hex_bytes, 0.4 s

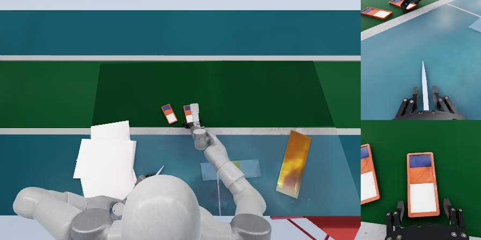R 63 1215 545, -12 72 69, 98 0 17, 69. L -135 1212 229, 54 46 70, 80 0 -61, 26. Camera 1227, 0 91 42, 100 0 0

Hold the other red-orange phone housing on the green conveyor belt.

9157F961E8027F67FB0009A37FF68D800800800A22
